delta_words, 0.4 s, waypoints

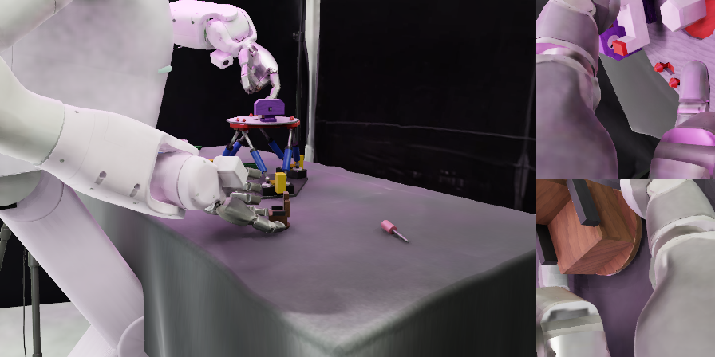R 16 248 797, 95 30 12, 9 11 -99, 49, tips -55 -68 199, -53 -127 198, -27 -78 95, -8 -80 90, 11 -87 79. L -31 51 1151, -19 68 -71, 72 59 38, 49, tips -55 65 196, -54 126 196, -30 81 94, -8 84 90, 10 90 79. Camera 267, 0 22 98, 100 0 0

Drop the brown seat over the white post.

R right 3 down 1 away 1 ccw 1 close 22t505490497i504509498 L down 1 tipaway 0 open 3t500500500i500499500m500500500
